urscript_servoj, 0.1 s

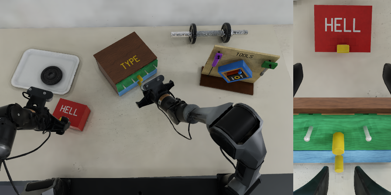R joints 40 113 -46 8 -31 -3, 379 -19 66, 70 46 -56, 55 -84 0, 31. L joints 8 66 -40 -9 55 30, 219 303 156, 25 -8 -97, -30 -95 0, 103. Camera -1 -4 865, 38 -2 -92, -3 -100 1
servoj([0.6959, 1.9777, -0.8071, 0.1476, -0.5398, -0.0507]) # right
rq_move(178) # right
servoj([0.1439, 1.1444, -0.7063, -0.1620, 0.9635, 0.5249]) # left
rq_move(3) # left

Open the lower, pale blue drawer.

servoj([0.7018, 2.0090, -0.7965, 0.1259, -0.5899, -0.0322]) # right
rq_move(176) # right
rq_move(0) # left
